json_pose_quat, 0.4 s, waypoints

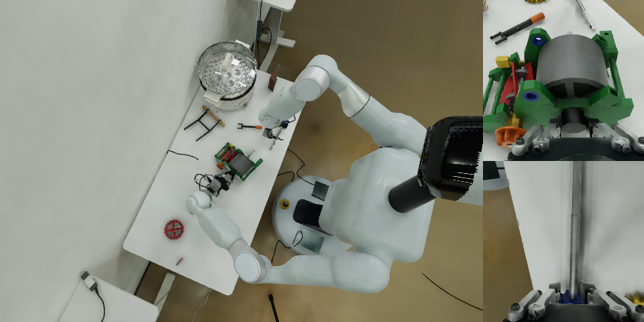R 367 -347 27, -25 -33 -91, 97 -16 -21, 25. L 527 15 51, -22 -67 -71, -93 37 -7, 28. Camera 390 213 1336, 9 -21 -97, -93 -37 0
{"right": {"position": [0.367, -0.347, 0.027], "rotation": [0.041, 0.731, 0.649, -0.208], "gripper": 0.025}, "left": {"position": [0.527, 0.015, 0.051], "rotation": [0.298, 0.506, -0.773, 0.240], "gripper": 0.028}}

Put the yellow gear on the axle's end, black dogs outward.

{"right": {"position": [0.402, -0.357, 0.065], "rotation": [0.054, 0.764, 0.619, -0.173], "gripper": 0.026}, "left": {"gripper": 0.000}}
